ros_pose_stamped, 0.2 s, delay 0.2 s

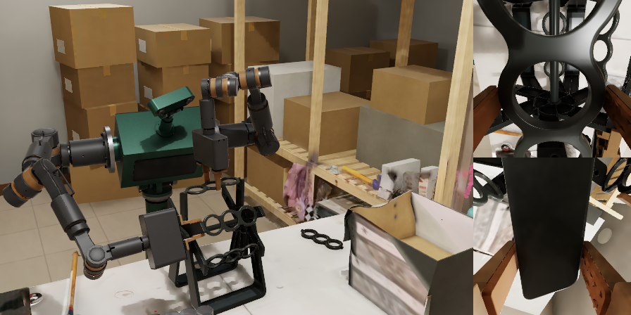R 714 -34 277, -18 98 0, -45 -8 89, 33. L 598 47 353, 6 4 -100, 98 18 6, 59. Base. Head 19 44. Camera 1905 -373 932, -88 33 -34, 35 94 0
right_pose: {position: {x: 0.7144, y: -0.0337, z: 0.2771}, orientation: {x: -0.227, y: 0.670, z: 0.699, w: 0.104}}
right_gripper: {position: 0.0335}
left_pose: {position: {x: 0.5977, y: 0.0467, z: 0.3535}, orientation: {x: 0.641, y: 0.766, z: 0.033, w: 0.011}}
left_gripper: {position: 0.0593}
base: {forward: 0.0000, left: 0.0000, turn_left: 0.000}
head: {pan: 0.336, tilt: 0.764}

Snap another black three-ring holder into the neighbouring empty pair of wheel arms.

right_pose: {position: {x: 0.7144, y: -0.0338, z: 0.2771}, orientation: {x: -0.227, y: 0.670, z: 0.699, w: 0.103}}
right_gripper: {position: 0.0261}
left_pose: {position: {x: 0.5986, y: 0.0467, z: 0.3444}, orientation: {x: 0.642, y: 0.766, z: 0.033, w: 0.012}}
left_gripper: {position: 0.0177}
head: {pan: 0.335, tilt: 0.763}
